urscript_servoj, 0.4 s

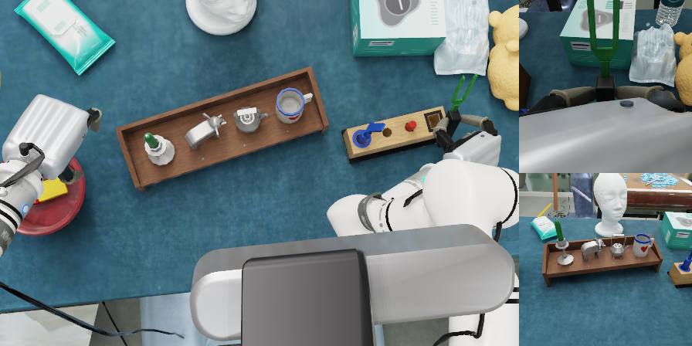R joints 81 -84 1 -101 60 98 39, 408 -370 173, 85 8 -52, 6 -100 -6, 17, tips -6 78 129, -6 121 135, -13 89 82, -31 89 77, -50 95 73. L joints -28 -39 -55 -121 -17 16 96, 403 220 284, -4 -10 -99, 91 -42 1, 61, tips -6 53 131, -6 134 139, 6 83 82, 24 84 76, 43 90 74. Camera 210 -16 1111, 15 -2 -99, -12 -99 0
servoj([1.4194, -1.4642, 0.0185, -1.7672, 1.0434, 1.7188, 0.6745]) # right
rq_move(212) # right
set_thumb([-0.006, 0.078, 0.129]) # right
set_index([-0.006, 0.121, 0.135]) # right
set_middle([-0.013, 0.089, 0.082]) # right
set_ring([-0.031, 0.089, 0.077]) # right
set_little([-0.050, 0.095, 0.073]) # right
servoj([-0.4840, -0.6785, -0.9641, -2.1191, -0.2937, 0.2745, 1.6687]) # left
rq_move(95) # left
set_thumb([-0.006, 0.053, 0.131]) # left
set_index([-0.006, 0.134, 0.139]) # left
set_middle([0.006, 0.083, 0.082]) # left
set_ring([0.024, 0.084, 0.076]) # left
set_little([0.043, 0.090, 0.074]) # left

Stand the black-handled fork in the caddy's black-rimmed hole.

servoj([1.3208, -1.6599, -0.0872, -1.6289, 0.8269, 1.8113, 0.9583]) # right
rq_move(255) # right
rq_move(79) # left
